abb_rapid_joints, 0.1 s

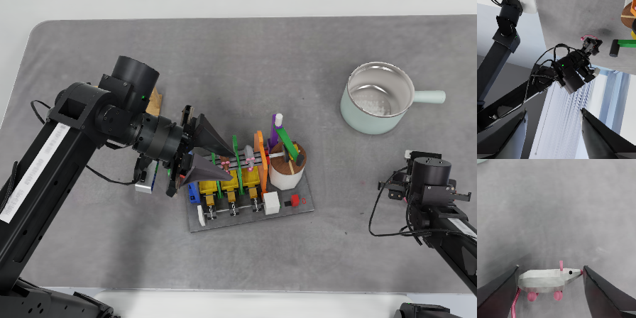R joints -5 76 29 0 14 0, 316 -377 46, 58 -34 -74, -26 -94 23, 51. L joints -23 89 93 -72 60 -132, 240 43 314, -16 -85 -49, 96 -3 -27, 41. Camera -1 2 866, 41 4 -91, 2 -100 -3
T_ROB_R: MoveAbsJ [-4.8,76.1,28.7,-0.2,14.4,0.4], vmax, fine, tool0;
T_ROB_R: g_MoveTo 50.8;
T_ROB_L: MoveAbsJ [-22.9,89.3,93.4,-71.9,59.7,-131.8], vmax, fine, tool0;
T_ROB_L: g_MoveTo 40.6;

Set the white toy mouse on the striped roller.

T_ROB_R: MoveAbsJ [-1.8,72.7,27.2,-0.4,16.5,-0.4], vmax, fine, tool0;
T_ROB_R: g_MoveTo 43.8;
T_ROB_L: g_MoveTo 41.3;
